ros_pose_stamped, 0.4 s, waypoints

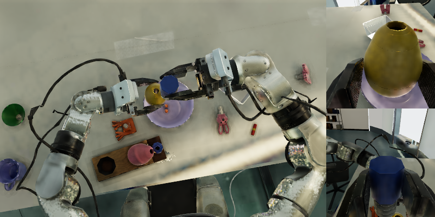R 306 -20 267, -6 100 2, 100 6 3, 33. L 337 1 109, 7 -96 -28, -100 -6 -7, 54. Camera 146 16 822, 21 -3 -98, -16 -99 0
right_pose: {position: {x: 0.3059, y: -0.0197, z: 0.2666}, orientation: {x: -0.473, y: -0.518, z: -0.497, w: 0.511}}
right_gripper: {position: 0.0330}
left_pose: {position: {x: 0.3367, y: 0.0011, z: 0.1088}, orientation: {x: 0.566, y: -0.563, z: 0.456, w: 0.393}}
left_gripper: {position: 0.0537}

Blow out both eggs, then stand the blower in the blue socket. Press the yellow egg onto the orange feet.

right_pose: {position: {x: 0.3060, y: -0.0203, z: 0.2670}, orientation: {x: -0.475, y: -0.517, z: -0.497, w: 0.510}}
right_gripper: {position: 0.0000}
left_pose: {position: {x: 0.3533, y: 0.0465, z: 0.1249}, orientation: {x: 0.646, y: -0.476, z: 0.491, w: 0.338}}
left_gripper: {position: 0.0130}
